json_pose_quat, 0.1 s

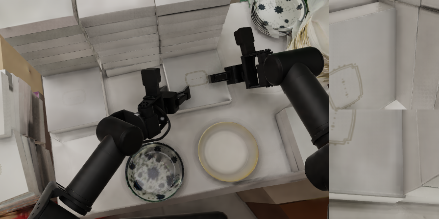R 587 -199 53, 26 44 -86, 26 -89 -38, 69. L 554 -53 53, 62 -47 -63, -24 -88 42, 73. Camera 221 14 987, 28 -2 -96, -8 -100 0
{"right": {"position": [0.587, -0.199, 0.053], "rotation": [0.213, -0.959, -0.102, -0.157], "gripper": 0.069}, "left": {"position": [0.554, -0.053, 0.053], "rotation": [0.244, 0.903, -0.037, 0.351], "gripper": 0.073}}

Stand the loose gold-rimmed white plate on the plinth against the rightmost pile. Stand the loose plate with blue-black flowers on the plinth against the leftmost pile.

{"right": {"position": [0.567, -0.208, 0.078], "rotation": [0.224, -0.957, -0.131, -0.132], "gripper": 0.056}, "left": {"position": [0.531, -0.038, 0.077], "rotation": [0.252, 0.906, -0.030, 0.338], "gripper": 0.059}}
